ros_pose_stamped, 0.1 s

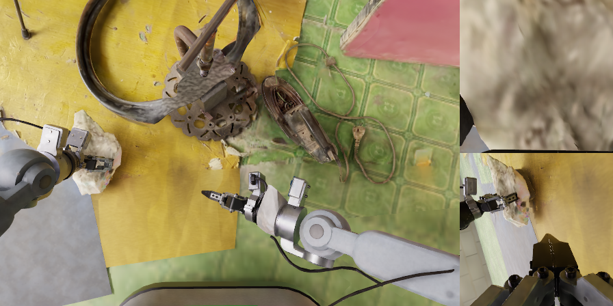R 278 39 150, 25 81 -52, -16 -50 -85, 0. L 381 346 34, 22 -6 -97, -26 -97 0, 101. Camera 298 3 909, 10 -3 -99, 0 -100 3
right_pose: {position: {x: 0.2784, y: 0.0386, z: 0.1500}, orientation: {x: -0.862, y: 0.134, z: -0.070, w: 0.484}}
right_gripper: {position: 0.0000}
left_pose: {position: {x: 0.3809, y: 0.3457, z: 0.0340}, orientation: {x: 0.985, y: -0.130, z: 0.111, w: 0.014}}
left_gripper: {position: 0.1010}

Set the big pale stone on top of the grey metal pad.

right_pose: {position: {x: 0.2784, y: 0.0384, z: 0.1502}, orientation: {x: -0.862, y: 0.133, z: -0.070, w: 0.484}}
left_pose: {position: {x: 0.3808, y: 0.3459, z: 0.0312}, orientation: {x: 0.985, y: -0.130, z: 0.112, w: 0.013}}
left_gripper: {position: 0.0615}
